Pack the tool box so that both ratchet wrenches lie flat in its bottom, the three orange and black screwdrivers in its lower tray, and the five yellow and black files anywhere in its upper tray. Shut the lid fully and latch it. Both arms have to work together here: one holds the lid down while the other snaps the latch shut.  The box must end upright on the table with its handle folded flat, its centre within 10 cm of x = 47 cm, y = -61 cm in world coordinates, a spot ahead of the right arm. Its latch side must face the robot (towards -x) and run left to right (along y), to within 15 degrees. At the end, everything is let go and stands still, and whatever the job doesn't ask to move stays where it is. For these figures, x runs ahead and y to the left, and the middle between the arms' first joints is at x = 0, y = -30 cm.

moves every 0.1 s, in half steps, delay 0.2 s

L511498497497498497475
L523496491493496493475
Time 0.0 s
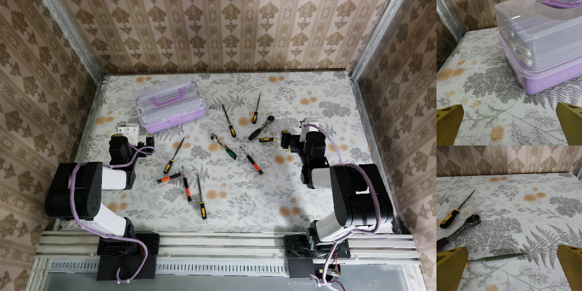C561 R565719383502542591600501497093 L411722384493541591599512502093

L545490483486488486486
L568476480483482480500
L556474486486480483500
L551480494483472483500
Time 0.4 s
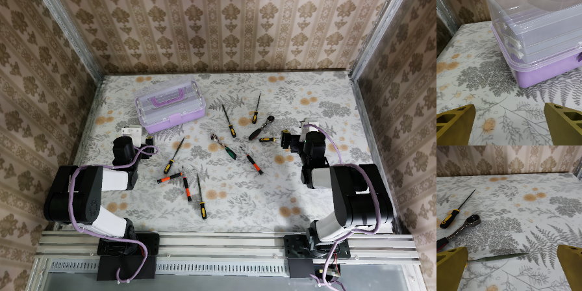C561 R565719383502542591600501497093 L416723382495547588600509501069

L551496494477468486500
L561496495477468486500
L561498507480466489500
L554512514477462492500
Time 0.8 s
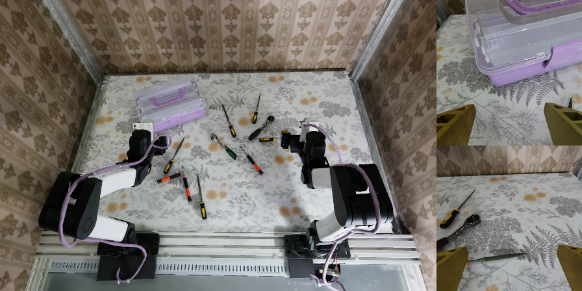C561 R565719383502542591600501497093 L429719382494553584600501507069

L555522518476462496500
L533516510483470500500
L523512511489472503500
L513514513492474506500
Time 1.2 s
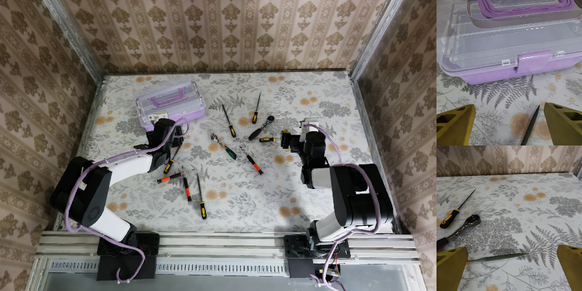C561 R565719383502542591600501497093 L442718386489561578598496518069

L520512523493478504500
L521508521496482504500
L516504515496484504500
L511502511497486506500
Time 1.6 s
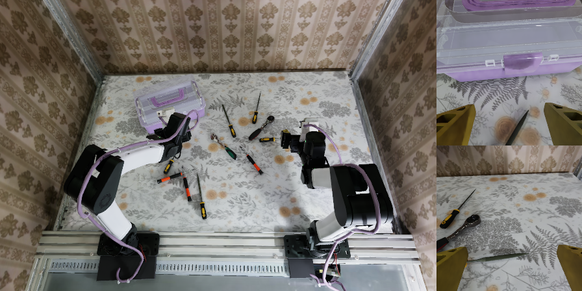C561 R565719383502542591600501497093 L446720390482564574596496527069

L509502508496488507500
L506504508497488509500
L506504508497490509500
L507506510499490507500
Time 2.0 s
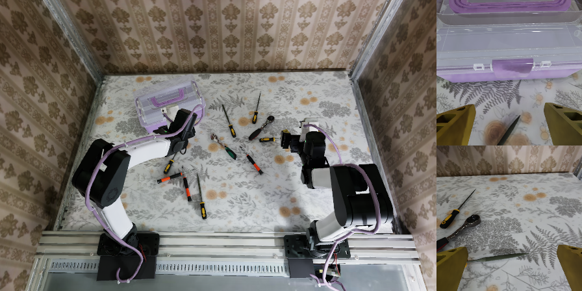C561 R565719383502542591600501497093 L449721392479565573595496531069

L507504510499490507500
L504502507499492507500
L500502503499494507500
L496502499499494507500
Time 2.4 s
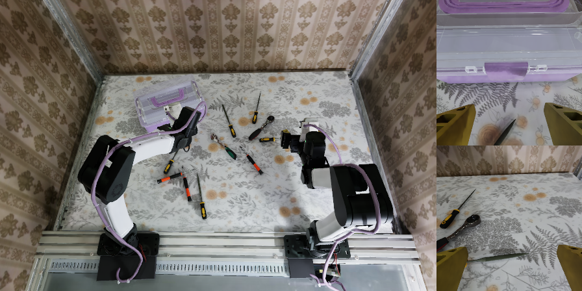C561 R565719383502542591600501497093 L451721394477565572594496533069

L497502497499494507500
L496500499499494507500
L499500499499496507500
L499500499499496507500
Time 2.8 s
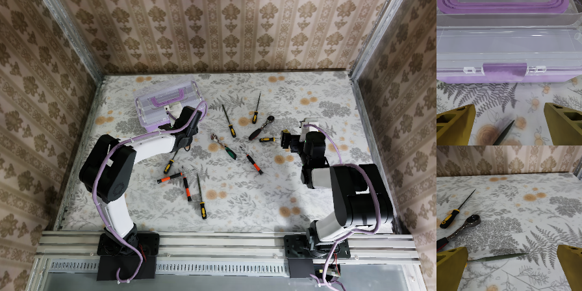C561 R565719383502542591600501497093 L451721394476566572594496534068

L500500500499496507500
L497504503494496506500
L496508507492496503500
L492516514483498500500
L487528518475498497500
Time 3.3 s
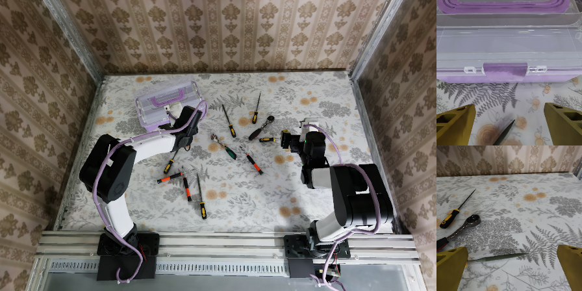C561 R565719383502542591600501497093 L451721395476566571594497534068

L483534526473500496500
L479538524475500497500
L483536514477502497500
L489532511482504502500
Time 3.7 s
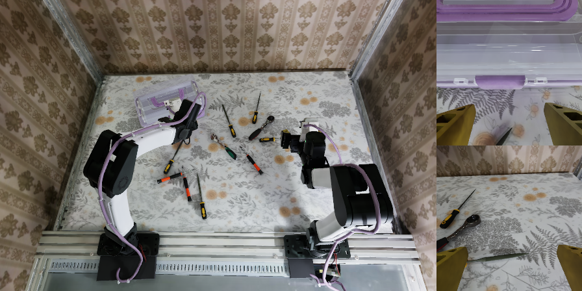C561 R565719383502542591600501497093 L450723399477571567593496536068

L494524511486504503500
L493522513489504503500
L492520514492502503500
L490518510492502503500
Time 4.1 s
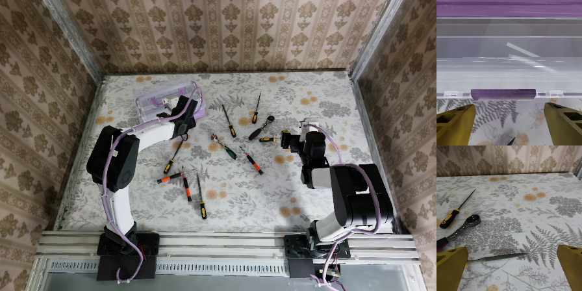C561 R565719383502542591600501497093 L449726402479575563593497536068

L492516514492502503500
L493514516493502501500
L496510513494502503500
L494510506494502503500
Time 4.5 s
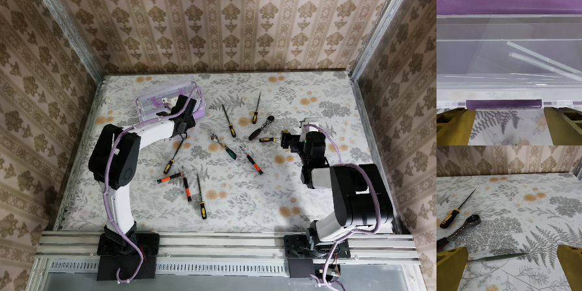C561 R565719383502542591600501497093 L448728403479576562593497535068

L494508506494502503500
L494508506494500503500
L494506506
L496508504
L494506506
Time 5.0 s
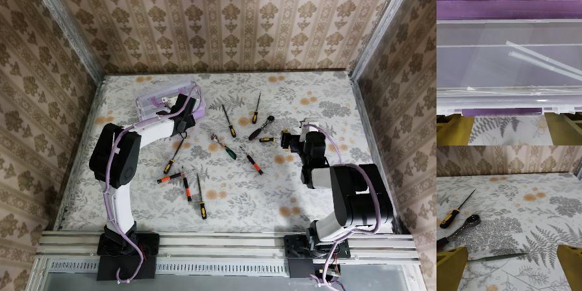C561 R565719383502542591600501497093 L448728404479576561594497535068

L494506506
L494506506
L496506504
L494506506
L494506503
L494504503
